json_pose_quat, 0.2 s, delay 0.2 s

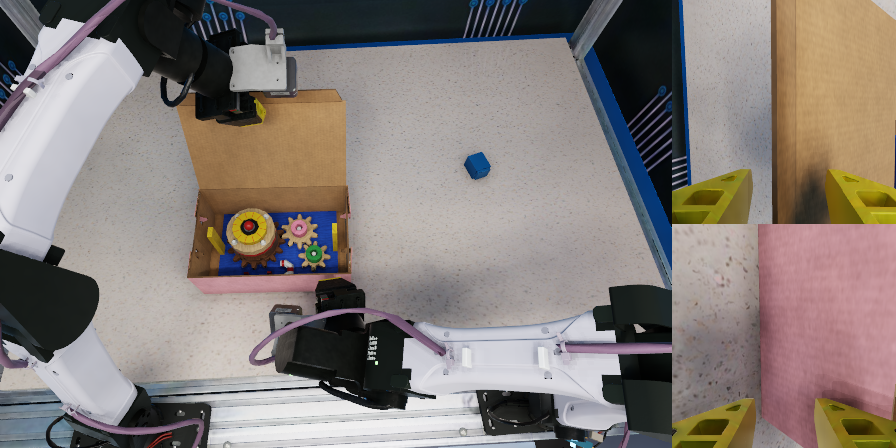R 169 15 56, 68 22 -70, 72 -1 69, 29. L 414 100 246, 34 -42 -84, -92 3 -38, 36. Camera -1 6 696, 42 -1 -91, -5 -100 -1
{"right": {"position": [0.169, 0.015, 0.056], "rotation": [0.189, 0.626, 0.678, 0.336], "gripper": 0.029}, "left": {"position": [0.414, 0.100, 0.246], "rotation": [0.015, 0.637, -0.718, 0.280], "gripper": 0.036}}

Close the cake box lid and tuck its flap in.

{"right": {"gripper": 0.030}, "left": {"position": [0.413, 0.100, 0.247], "rotation": [0.014, 0.636, -0.718, 0.283], "gripper": 0.000}}
